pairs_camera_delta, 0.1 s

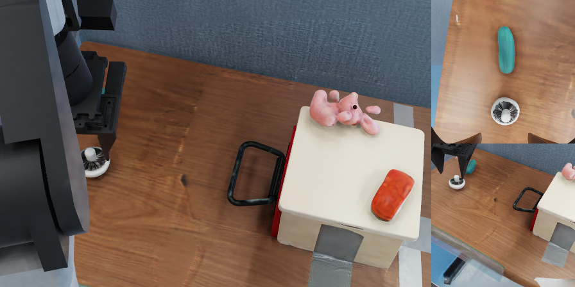R -168 11 673, 2 41 91, 100 4 -4, 62. Camera 610, 0 -59 -81

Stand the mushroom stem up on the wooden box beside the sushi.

position x=+4 y=+6 z=+7 rotation rx=-0.4 ry=+0.1 rz=+0.1 grip=-1
